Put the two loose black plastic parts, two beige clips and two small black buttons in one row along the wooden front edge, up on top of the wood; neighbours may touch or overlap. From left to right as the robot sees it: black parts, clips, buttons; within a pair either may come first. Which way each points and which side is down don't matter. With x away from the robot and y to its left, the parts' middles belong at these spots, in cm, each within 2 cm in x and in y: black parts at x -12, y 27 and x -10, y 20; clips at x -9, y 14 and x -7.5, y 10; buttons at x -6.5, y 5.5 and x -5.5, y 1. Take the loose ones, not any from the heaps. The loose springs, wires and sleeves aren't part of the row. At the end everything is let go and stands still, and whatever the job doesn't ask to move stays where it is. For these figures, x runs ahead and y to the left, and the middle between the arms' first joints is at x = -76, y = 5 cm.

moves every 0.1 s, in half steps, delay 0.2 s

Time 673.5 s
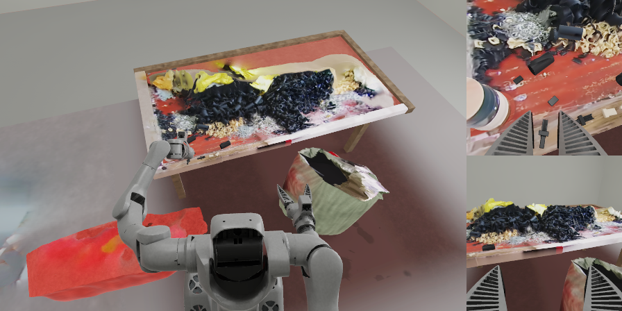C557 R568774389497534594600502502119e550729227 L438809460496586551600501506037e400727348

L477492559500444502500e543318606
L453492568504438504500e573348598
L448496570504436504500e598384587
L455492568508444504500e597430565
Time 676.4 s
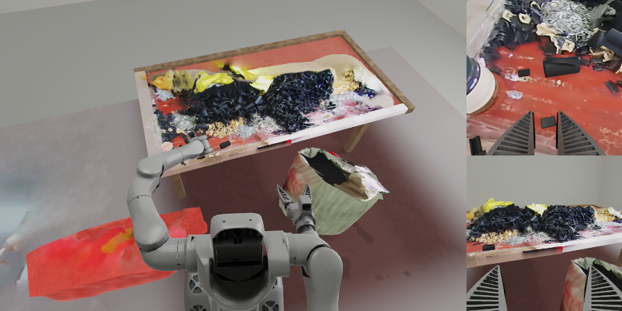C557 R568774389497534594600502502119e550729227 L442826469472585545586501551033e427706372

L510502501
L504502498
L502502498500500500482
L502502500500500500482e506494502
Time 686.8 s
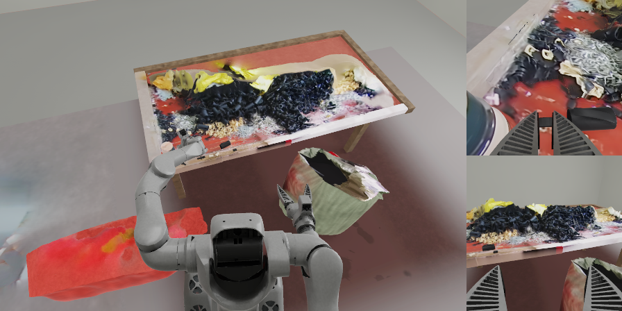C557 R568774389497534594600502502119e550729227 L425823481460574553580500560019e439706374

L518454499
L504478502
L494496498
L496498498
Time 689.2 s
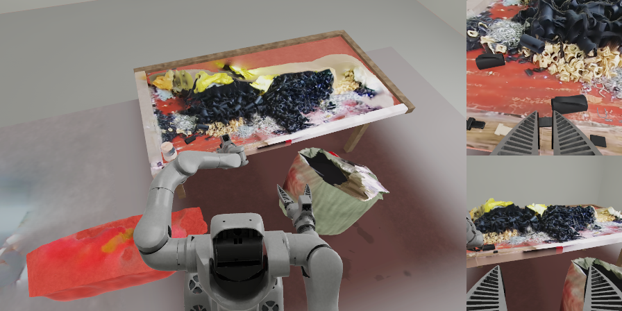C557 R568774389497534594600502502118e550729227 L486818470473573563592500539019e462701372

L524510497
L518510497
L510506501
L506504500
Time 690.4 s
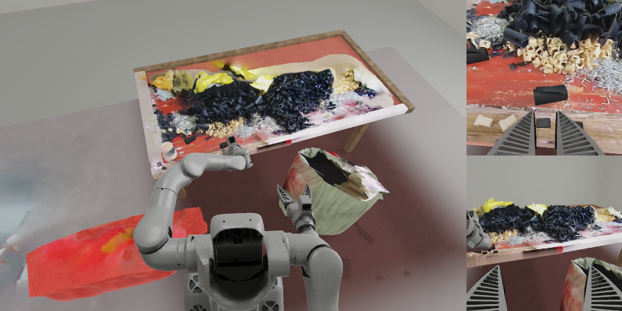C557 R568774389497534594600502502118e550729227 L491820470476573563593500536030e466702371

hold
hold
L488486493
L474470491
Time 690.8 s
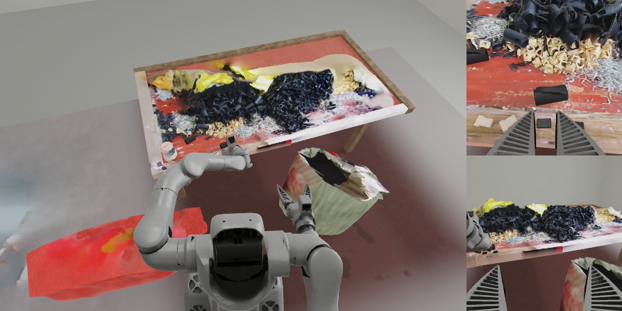C557 R568774389497534594600502502118e550729227 L491820470476573563593500536030e464701372

L435454483498492500500
L407448475498488500500
L387450470496484498500
L378456466494480498500
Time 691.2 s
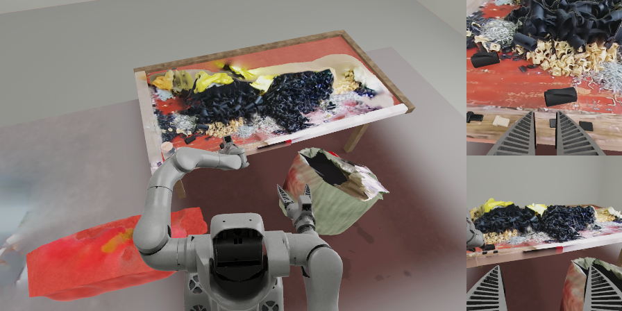C557 R568774389497534594600502502118e550729227 L484814466475574562593500537030e458695374

L372466464494476498500
L372474464494474496500
L370484461494474496500
L370492461494474496500
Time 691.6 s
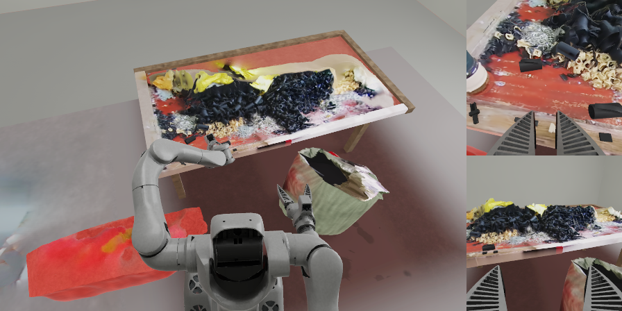C557 R568774389497534594600502502118e550729227 L462807459469577555587500549030e441684375

L380508466492476496500
L391520471494478496500
L427528482494482496500
L456532490496486498500
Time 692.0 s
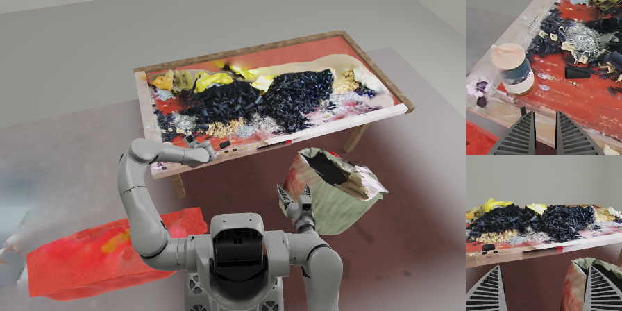C557 R568774389497534594600502502118e550729227 L438807451463581546578500563030e427680372

L480522497498492500500
L492510496
hold
hold
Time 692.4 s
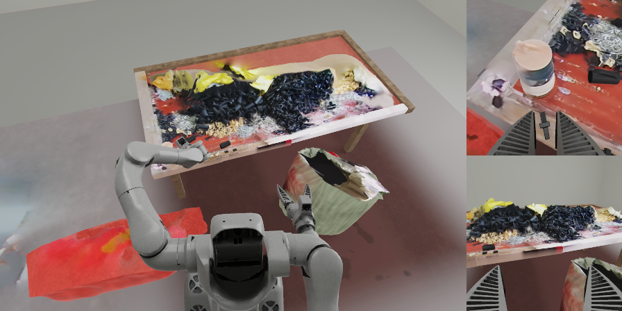C557 R568774389497534594600502502118e550729227 L430812450460582541572500569030e424683372

hold
L498514500
L498528500502500502500
L500534498504502504500
L502532498506502504500
L502524500
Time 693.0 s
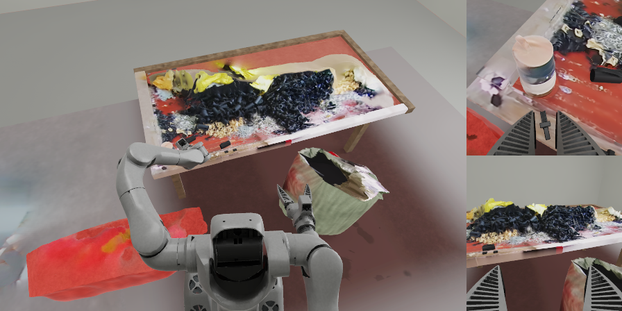C557 R568774389497534594600502502118e550729227 L430816449459581542572501569030e425686372

L502518502
L500510504502502502500
L500508502
L500506502
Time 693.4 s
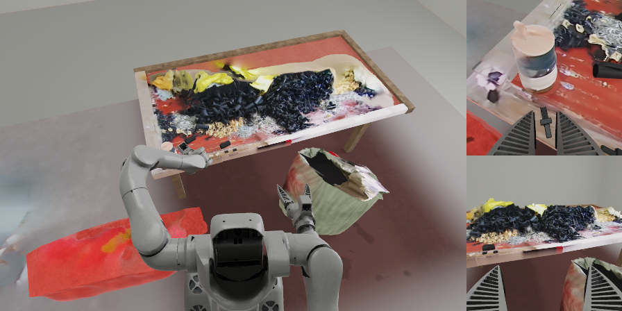C557 R568774389497534594600502502118e550729227 L430819449458580543572500569030e427689373

L500504502
L500502504502502500496
L500502504502502500495
Le508498502
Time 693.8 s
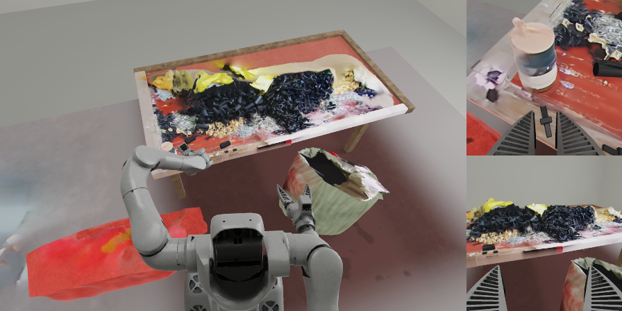C557 R568774389497534594600502502118e550729227 L430820449458580544572500569031e428690373

L498496502e508498502
L498496502
hold
L500498502500500500495
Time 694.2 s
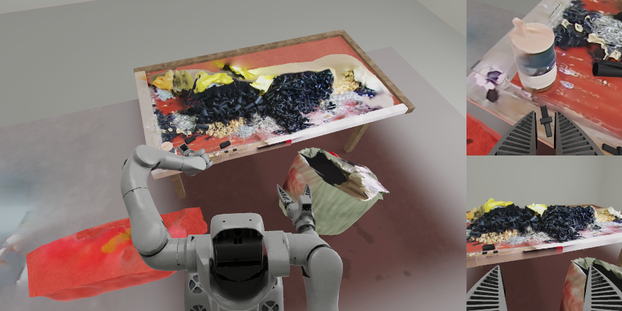C557 R568774389497534594600502502118e550729227 L430820449458579544573500568027e428689373

L500498502500500500495
hold
hold
hold
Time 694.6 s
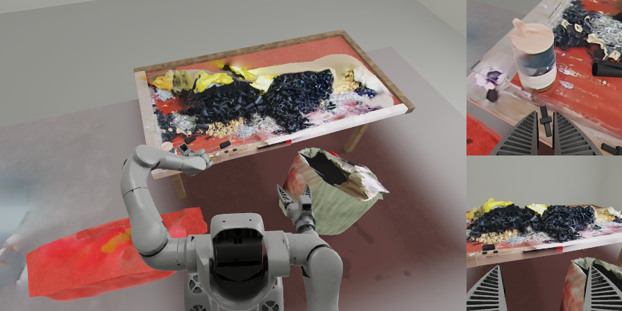C557 R568774389497534594600502502118e550729227 L430820449458579545573500568022e428689373

hold
L500500500500500500486
L500500500500500500486
L500500500500500500493
L500500500500500500493
L500500500500500500493
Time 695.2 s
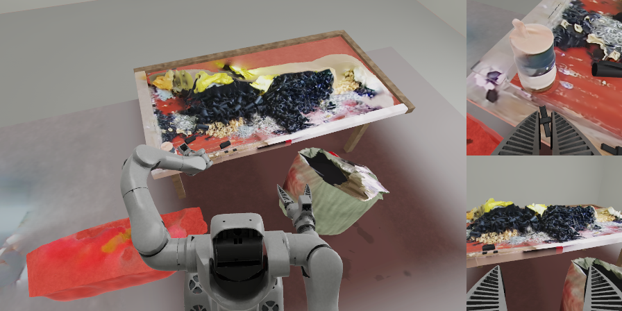C557 R568774389497534594600502502118e550729227 L430820449458579545573500568016e428689373

L502484500
L502466502
L510452502
L514446505
L510466504
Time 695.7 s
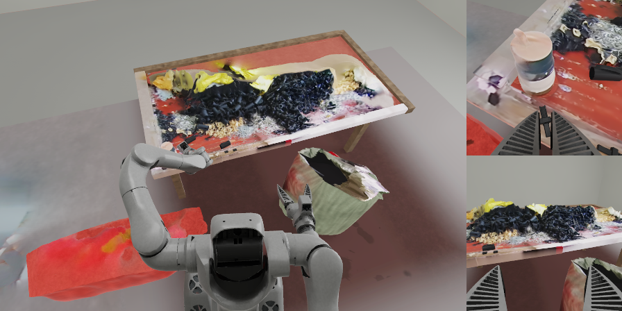C557 R568774389497534594600502502118e550729227 L431814449458579545573500569016e428686373

L504488500
L500502496
L500502496
L500502496
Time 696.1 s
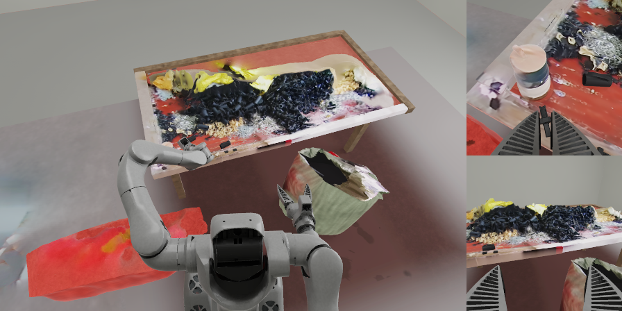C557 R568774389497534594600502502118e550729227 L432810450458579545573500568016e427682372

L500502496
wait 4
L512510505500504500490
L523518511500510500490
L529530513500514500490
L525536513500516500490
L518532509500516500490
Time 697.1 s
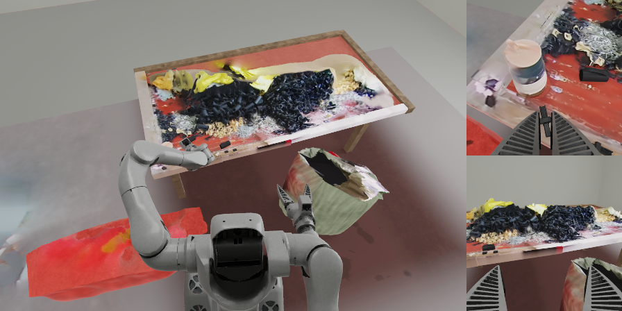C557 R568774389497534594600502502118e550729227 L435812451460579546575500566016e428683373

L512524507500514500490
L506516504500508500490
L502512502
L502506504
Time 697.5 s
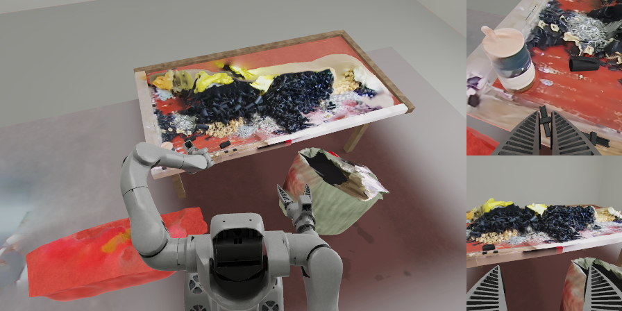C557 R568774389497534594600502502118e550729227 L438817452464580549581500559016e429686373

L502504504
L504502504502502500514
L504500504502502500513
L504500504502502500511
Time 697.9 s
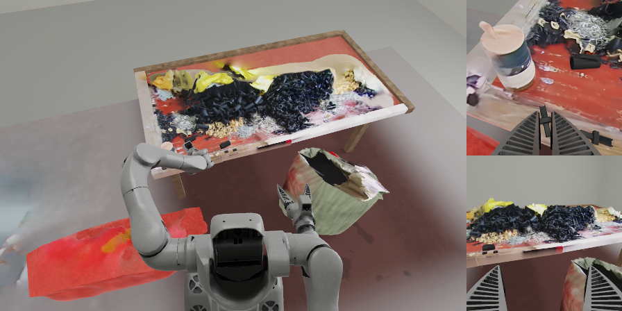C557 R568774389497534594600502502118e550729227 L437819452464580549581500558017e429687373

L504500504
hold
hold
hold
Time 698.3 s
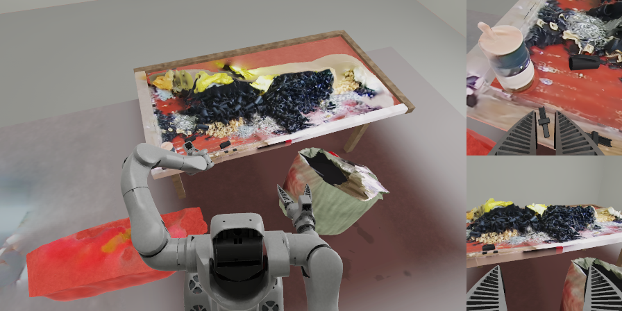C557 R568774389497534594600502502118e550729227 L438819453465579550582500558027e429686373

hold
L502484498
L502468496
L509438484500498500522
L517418471500498500522
L532420456500498500513
L539430442
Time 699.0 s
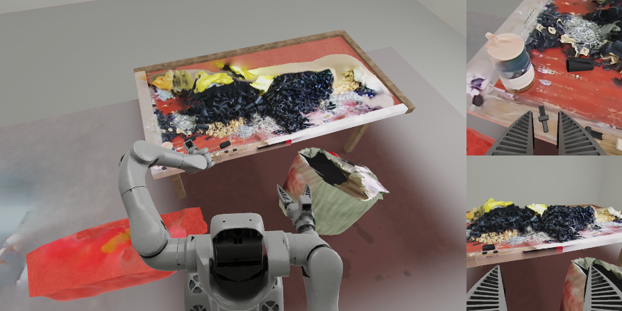C557 R568774389497534594600502502118e550729227 L441809449465579550582500557046e428680372

L535454450
L528470463e526464497
L513486481e522474499
L508488500
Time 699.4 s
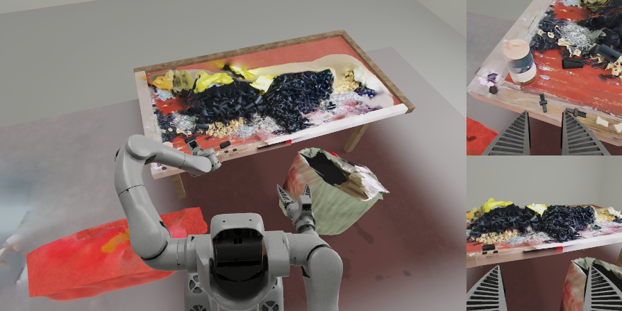C557 R568774389497534594600502502118e550729227 L447800438464580549581501558048e428672371

hold
hold
hold
hold
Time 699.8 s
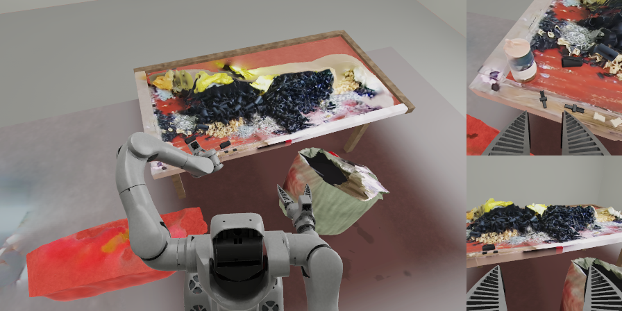C557 R568774389497534594600502502118e550729227 L448799438465579550582500558048e430670371

hold
hold
hold
hold
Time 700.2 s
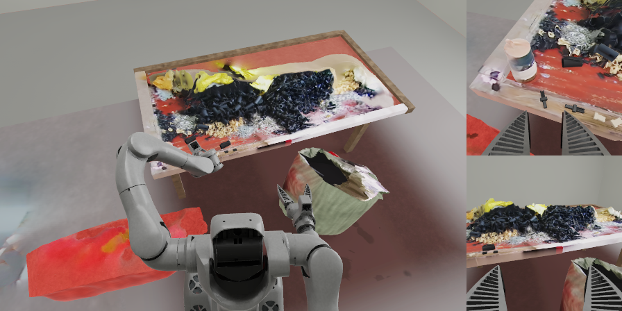C557 R568774389497534594600502502118e550729227 L448799438465579550581500558048e430670371

hold
hold
hold
hold
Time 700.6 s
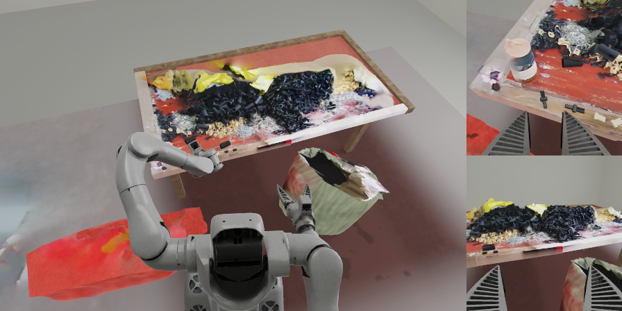C557 R568774389497534594600502502118e550729227 L448799438465579550581500558048e430670371

hold
hold
hold
hold
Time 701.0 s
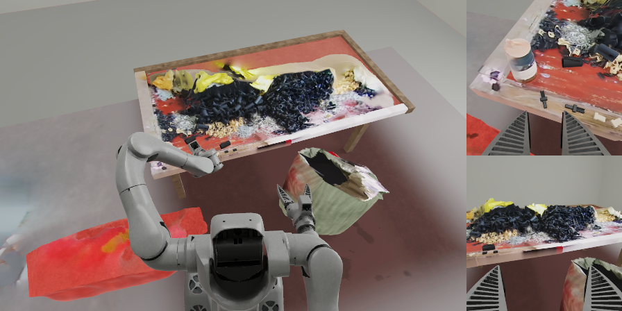C557 R568774389497534594600502502118e550729227 L448799438465579550581500558048e430670371

done
